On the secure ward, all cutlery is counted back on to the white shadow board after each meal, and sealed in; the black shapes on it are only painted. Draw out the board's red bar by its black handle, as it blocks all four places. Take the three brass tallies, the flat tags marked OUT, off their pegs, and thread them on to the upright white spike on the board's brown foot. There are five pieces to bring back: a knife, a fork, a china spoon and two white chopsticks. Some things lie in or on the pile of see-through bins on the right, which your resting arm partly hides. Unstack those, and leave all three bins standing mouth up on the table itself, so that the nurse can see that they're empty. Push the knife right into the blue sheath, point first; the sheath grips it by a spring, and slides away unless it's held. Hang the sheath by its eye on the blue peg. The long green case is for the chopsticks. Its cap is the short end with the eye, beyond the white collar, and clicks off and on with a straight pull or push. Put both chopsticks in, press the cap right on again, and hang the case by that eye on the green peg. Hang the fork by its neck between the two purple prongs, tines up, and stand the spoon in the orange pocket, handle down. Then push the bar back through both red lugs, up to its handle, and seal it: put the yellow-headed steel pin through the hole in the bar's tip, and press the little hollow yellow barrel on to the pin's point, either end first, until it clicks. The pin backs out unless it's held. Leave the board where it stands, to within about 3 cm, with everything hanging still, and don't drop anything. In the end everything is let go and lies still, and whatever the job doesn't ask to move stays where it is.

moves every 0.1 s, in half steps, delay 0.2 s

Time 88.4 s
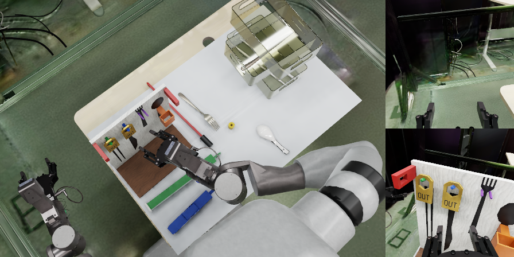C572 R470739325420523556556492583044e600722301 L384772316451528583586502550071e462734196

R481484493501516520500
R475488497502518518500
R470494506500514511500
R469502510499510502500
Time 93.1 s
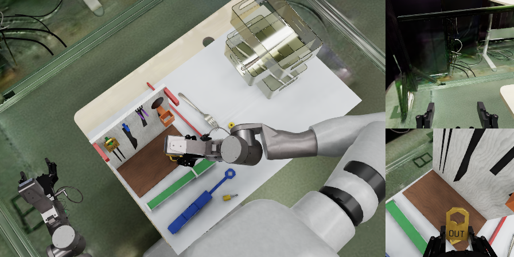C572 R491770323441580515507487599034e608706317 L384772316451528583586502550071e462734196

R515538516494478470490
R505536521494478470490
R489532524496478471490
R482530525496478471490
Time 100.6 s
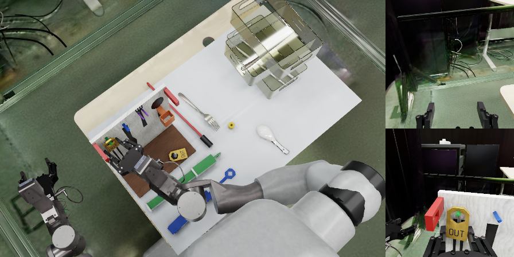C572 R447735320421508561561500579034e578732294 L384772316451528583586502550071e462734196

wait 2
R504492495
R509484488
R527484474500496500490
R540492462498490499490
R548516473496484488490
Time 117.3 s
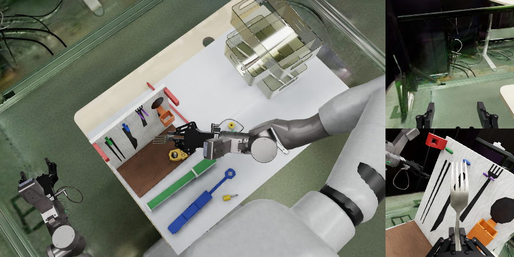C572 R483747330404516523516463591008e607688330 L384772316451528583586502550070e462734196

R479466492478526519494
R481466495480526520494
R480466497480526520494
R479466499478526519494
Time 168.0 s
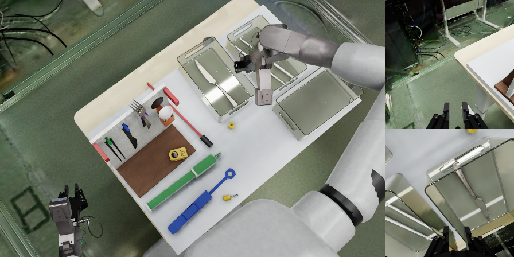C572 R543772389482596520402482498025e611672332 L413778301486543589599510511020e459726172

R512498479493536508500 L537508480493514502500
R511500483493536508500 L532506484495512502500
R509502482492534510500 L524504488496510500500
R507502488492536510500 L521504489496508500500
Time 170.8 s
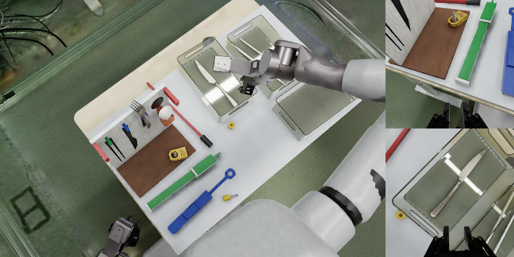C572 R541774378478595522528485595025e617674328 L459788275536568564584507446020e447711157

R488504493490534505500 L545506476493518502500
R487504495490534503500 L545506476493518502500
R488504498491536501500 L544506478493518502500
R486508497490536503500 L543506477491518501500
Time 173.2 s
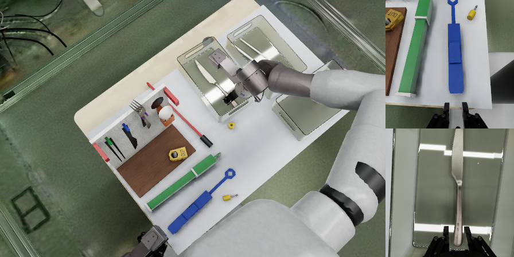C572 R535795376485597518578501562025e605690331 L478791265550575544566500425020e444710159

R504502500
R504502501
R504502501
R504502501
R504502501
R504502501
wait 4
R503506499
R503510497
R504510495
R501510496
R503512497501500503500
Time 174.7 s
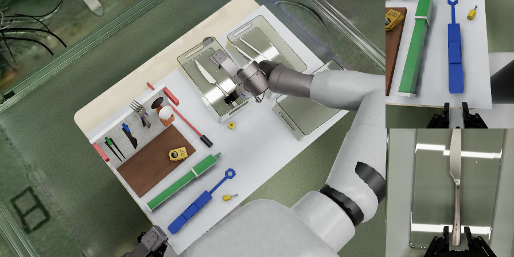C572 R535796376485597518578500562025e605690331 L478791265550575544566500425020e444710159

R501510496
R504512495
R500512500
R501510498
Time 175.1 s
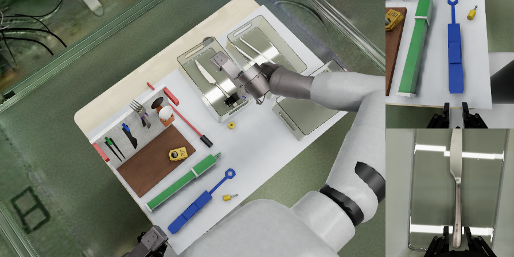C572 R536798375484597519578501562025e605691331 L478791265550575544566500425020e444710159

R501504498
R500500500
hold
hold
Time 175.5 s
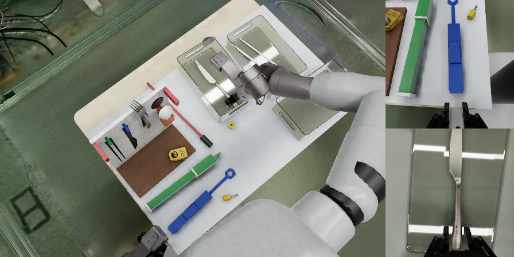C572 R536799376484597519578501562025e605691331 L478791265550575544566500425020e444710159

hold
R501500498500500500476
R501500496500500500476
R499500497500500500484
R499500497500500500484
R501500498500500500484
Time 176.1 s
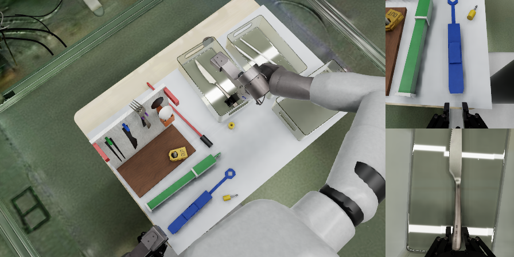C572 R536799376484597519578501562017e605690331 L478791265550575544566500425020e444710159

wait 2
R499472497 L502504501500500500480
R499444497 L504506501500500500480
R496424505 L503506503499498497490
R493418508 L501506503
R493418506 L502506501
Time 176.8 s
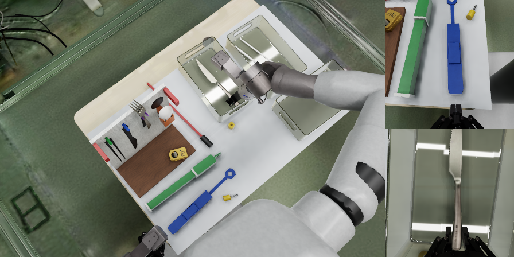C572 R537791374485597518578501562017e608687330 L479792265550575544566500425000e444710159

R493446506 L502506501
R495448502502490501490 L502506501
R498436493500480500490 L501508503
R495444502502486501490 L501506503
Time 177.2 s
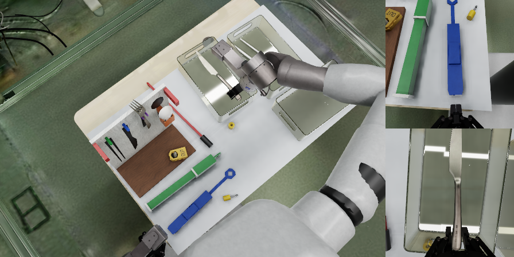C572 R537780374485597517577501564017e611682330 L479792265550575544566499425000e444711159

R497470501502480501490 L501506503
R497488490501468498490 L503508503
R502496490501470498490 L504508501
R499502491500474500490 L504508501
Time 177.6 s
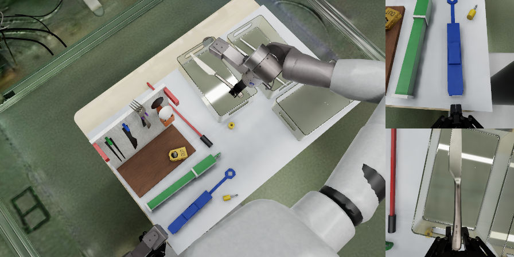C572 R536773373482597515564500577017e613678329 L480793265550575544566499425000e444711159

R502504490501472498490 L501508503
R502504488501468498490 L501508503
R503502486499466497490 L501508503
R504502484499464497490 L504508501
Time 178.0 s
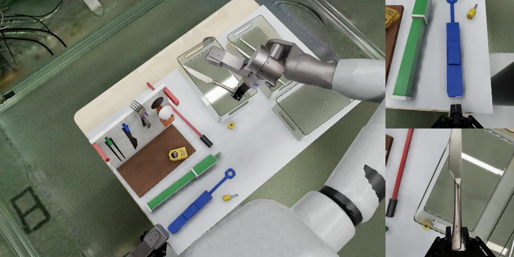C572 R537774370481598511546500589017e614677329 L480794265550575544566499425000e445712160

R503498486499466497490 L504508501
R506496485499468497490 L501508503
R505492487501472498490 L501508503
R505490487501478498490 L501508503
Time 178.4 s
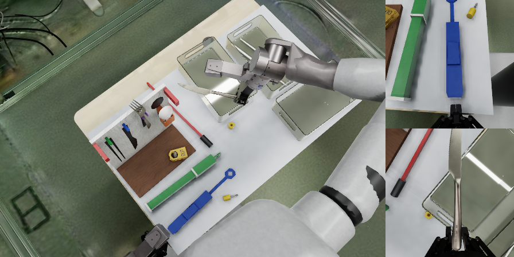C572 R538774367481598504522500597017e614676329 L481795265550575544566499425000e445712160

R508492479498474499490 L501508503
R511494472498468499490 L501508503
R515498465498468499490 L501508503
R515500459499472502490 L502508501
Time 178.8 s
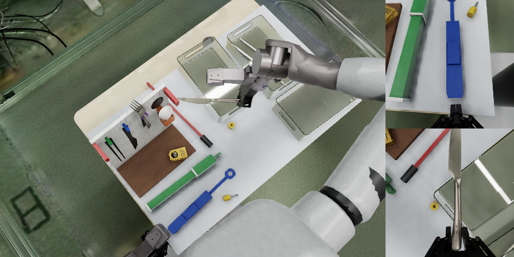C572 R540773363482598500503501600017e616673329 L481796266550575544566499425000e446713161

R517504461499476502490 L500508500
R519506460497480501490 L501508503
R524508453497474501490 L501508503
R529508447499466502490 L501508503
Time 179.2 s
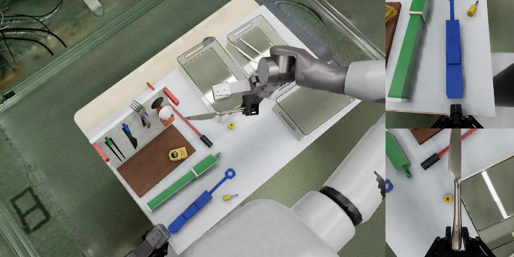C572 R543774355481598496485501599017e619670326 L481798266550575544566499425000e446714161

R532506444499464502490 L501508503
R534504444497464501490 L501506503
R533504446499462502490 L501506503
R532504448500462500490 L501506503
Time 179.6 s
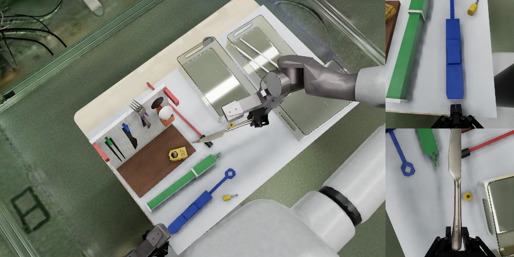C572 R549775345482598491460501592017e622667323 L481798266550575544566499425000e446714161

R529522445500464500490 L503506503
R521540444499464502490 L503504503
R514530458497480501490 L501504503
R499538474498494499490 L501504503
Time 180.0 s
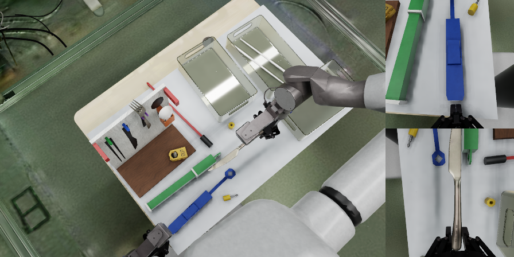C572 R555779336484598487437500578017e624665321 L482799266550575544566499425000e447715162

R489548485 L502504501
R490554481498496499490 L502504501
R492544486 L502504501
R495528492 L502504501
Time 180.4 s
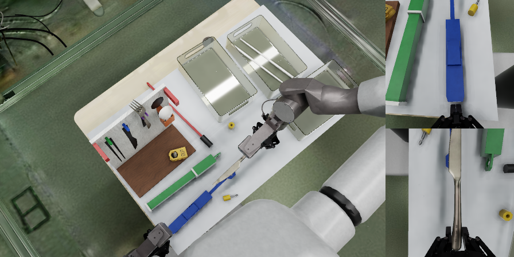C572 R554788332485598486435500576017e622668323 L482799267550575544566499425000e447715162

R496522494
R495522496
R496522494 L499504502
R497518497
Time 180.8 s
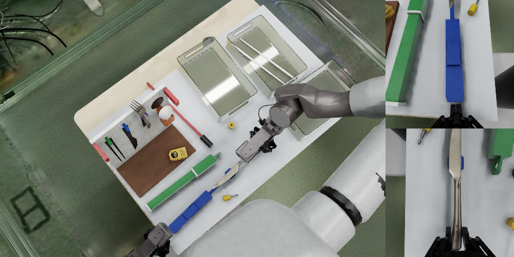C572 R553793331485598486434500575017e620672325 L482799267550575544567499425000e447715162

R497516497
R497514497 L502500501
R497514497
R496514499
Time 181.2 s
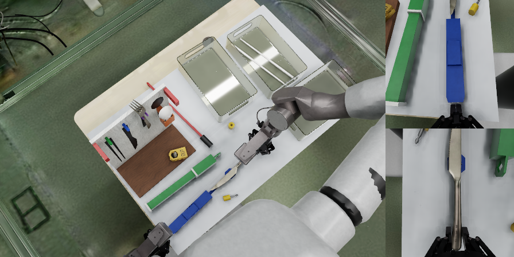C572 R552796330485598486434501575017e618674326 L482800267550575544567499425000e447715162

R498508499
hold
hold
hold
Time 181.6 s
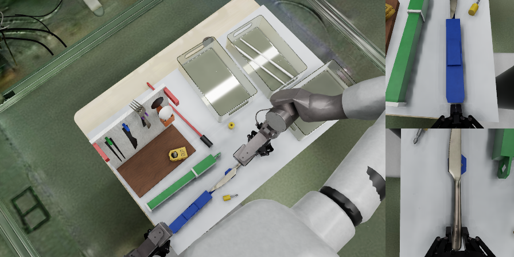C572 R552798330485598486434501575017e617676327 L482800267550575544567499426000e447715162

R492502493
R485504488500502500490
R472502477
R466500470
R455500462
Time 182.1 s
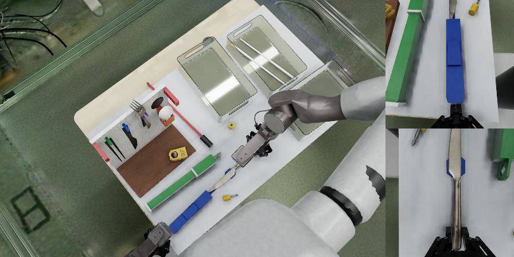C572 R550798328485598487435501576017e616677327 L482800267550575544567499426000e447715162

R448500457
R445500452497500503490
R445500452494500504490
R447500453
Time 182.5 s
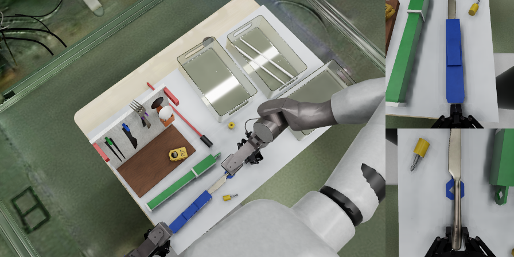C572 R541799321485598486435501576017e613682329 L482800267550575544567499426000e447715162

R447498453
R449498453
R450498451
R455498455
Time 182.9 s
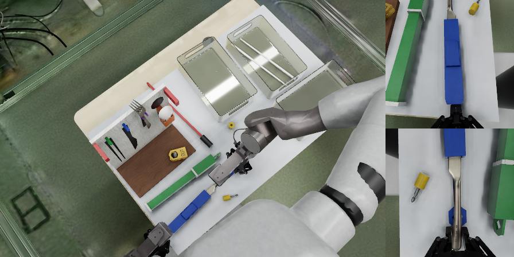C572 R532799314484598486436501577017e608687330 L482800267550575544567499426000e447715162

R457498456e481536495
R473498471e492524493
R476498472
R476498474
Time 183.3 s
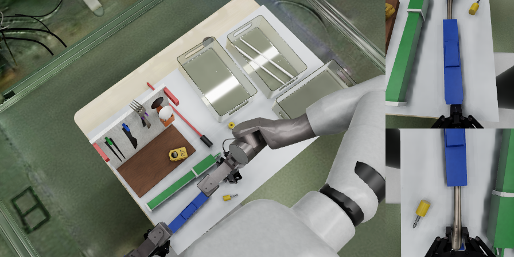C572 R525799307484598485435501576017e603693330 L482800267550575544567499426000e447715162

R470498472
R477498476
R482498480499498504490
R485498484
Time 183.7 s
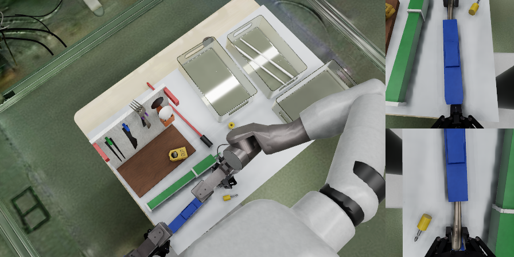C572 R521799304484598485435501576017e601696330 L482800267550575544567499426000e447715162

R490498488
R490498488
R488498487
R485498484
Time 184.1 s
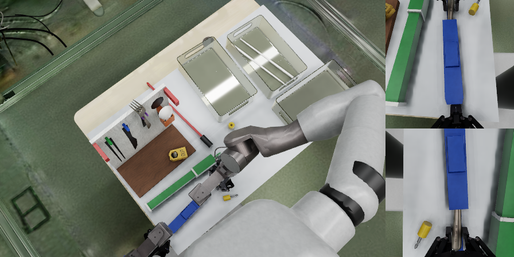C572 R519799302483597485435501576017e599698330 L482800267550575544567499426000e447715162

R488498487
R491498490
R491498490
R491498490
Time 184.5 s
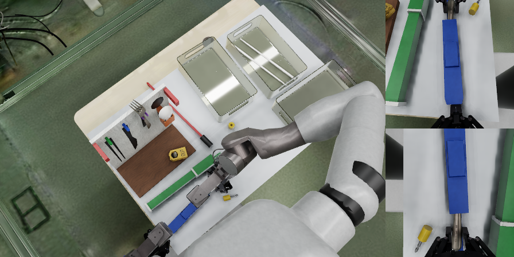C572 R518799301484598485435501576017e598699330 L482800267550575544567499426000e447715162

R493496491
R493496491
R493496491
R493496491
R491496490
R491496490497498501529 L493478495500500500540
R493496491497498501529 L487454489500500500540
R494498493499500502524 L481440510502504501535
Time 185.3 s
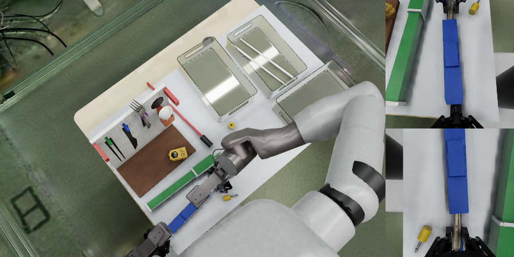C572 R518799301484597485435501576021e598699330 L482799266550575544567499426008e446715162

R499498497499500502506 L477444528499506504516
R499498497 L478454537500504504505
R500484500 L479468552501504503500
R501472503 L481480563499506502500
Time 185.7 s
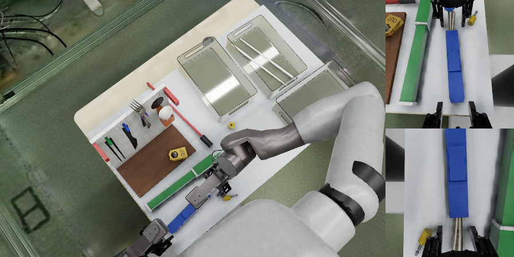C572 R517799300483597484435501576044e598699330 L480788270551575542565499424043e443714164

R500466506 L480484571500506504500
R494458517499502504500 L479490573500506504500
R490450526496504505500 L481494574499506504500
R489454530498504506500 L482498566
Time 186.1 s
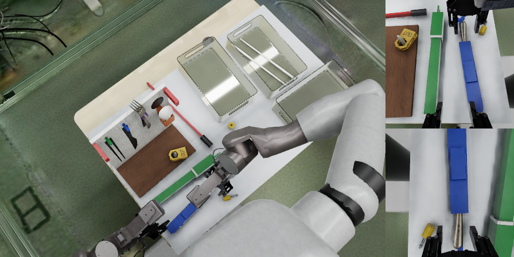C572 R518793301483597483435502576044e600696331 L477784282553575539561499420043e441719174

R484464543496506511500 L486522544499502502500
R480468554493506514500 L489546524
R486478559494508511500 L492546510
R487490553495508509500 L492524504
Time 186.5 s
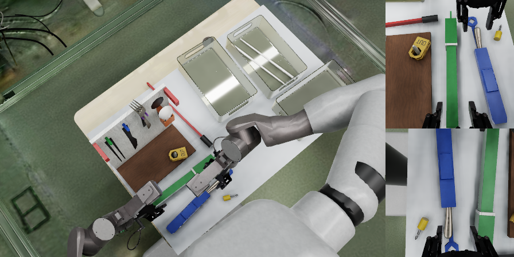C572 R515786308475595479437501578044e604691331 L476787292553576538558499419043e440723184

R488498544495506509500 L493508502
R488500543497506507500 L493504502
R492500533498504506500 L494504500
R495508519 L494504500
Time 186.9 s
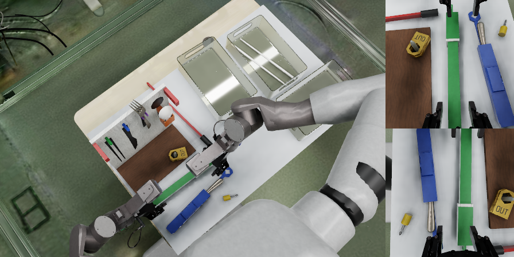C572 R513785316469592476440501580044e606689331 L476789292553576538559499419043e441723186

R498514512 L494504498
R496514505 L494504498
R497514501 L494504500
R498514499499500502500 L494504500
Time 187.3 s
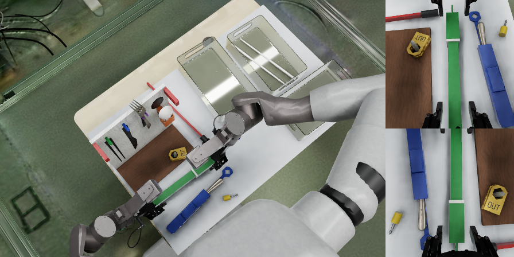C572 R512787319467592476441500581044e605689331 L475790292553576538559499419043e441724186

R500514500 L494504498
R502514501 L494504498
R499508502 L494504498
R498504499 L494504500
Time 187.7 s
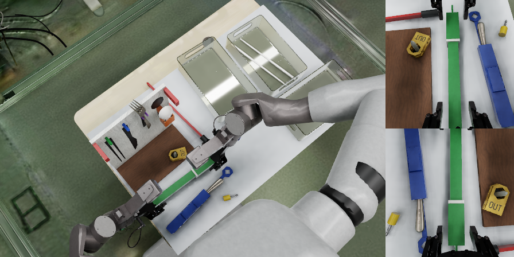C572 R512790319467591476441500581045e605690331 L475789292553576538559499419043e441724186

Re502508494 L494504500
L494504498
L494504498
L494504498
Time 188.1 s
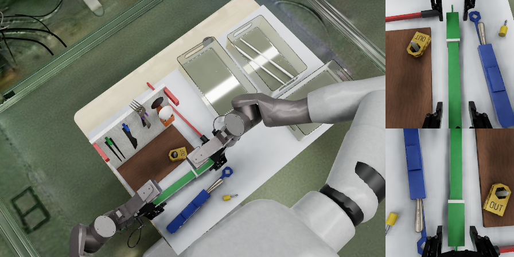C572 R512790319467591476441500581045e605691331 L475790292553576538559499419043e441724186

L494504500
L494504500
L496504499
L496502499
L496502499
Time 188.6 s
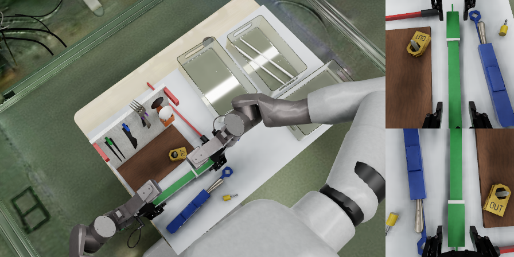C572 R512790319467591476441500581045e605691330 L475790292553576538559499419043e441724186

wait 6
R500504500 L498506499
R500510500 L498512499
R500512500 L497514501500502500500
R500512500 L502514501
R503512499 L503512503
R503512499498500499500 L503510503
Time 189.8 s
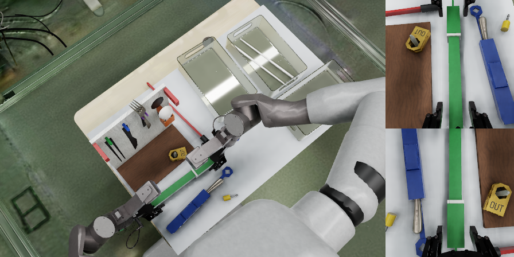C572 R512792320467591476441500581045e604692330 L474793292553577537558499419043e441724186

R501512498 L503510503
R501512498 L503512503
R501512496 L504512501
R501514498 L504512501
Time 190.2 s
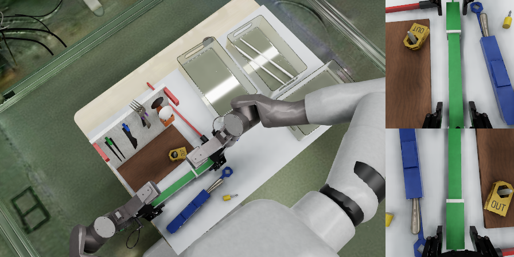C572 R512794320467591476441500581045e604693330 L474795292553577537558499419043e442724187

R501514498 L503512503
R501512496 L506512502
R501512496 L505506504
R501514498 L505500504
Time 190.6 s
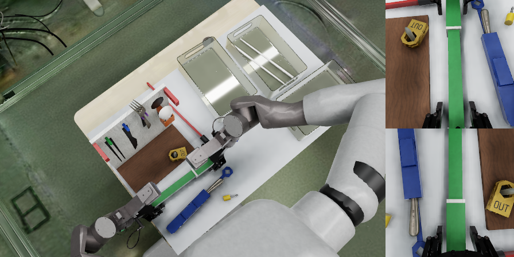C572 R512796320467591476441500581045e603694330 L474798292553577537558499419043e442724187

R501512498 L503498503
R501508498 L503498503
R499502497 L503498503
L503498503
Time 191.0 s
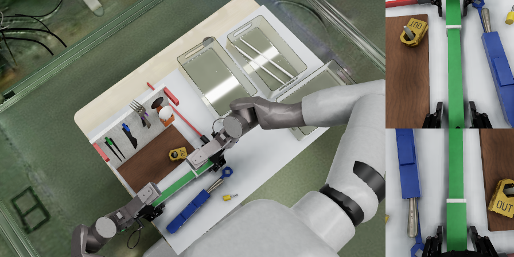C572 R512798320467591476441500581045e602695330 L474798292553577537558499419043e442725187

L503498503
L504498501
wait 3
R501500498500500500460 L502500501498500499460
R500500500500500500460 L502500501498500499460
R500500500500500500468 L499500502500500500469
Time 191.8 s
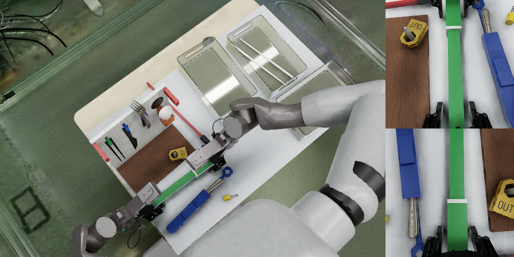C572 R512799320467591476441501581033e602695330 L474798292553577537558499419031e442725187

R501500498500500500472 L500500500500500500478
R501500498500500500471 L500500500500500500478
R500500500500500500472 L500500500500500500478
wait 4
R517500511
R532500523
R550500532
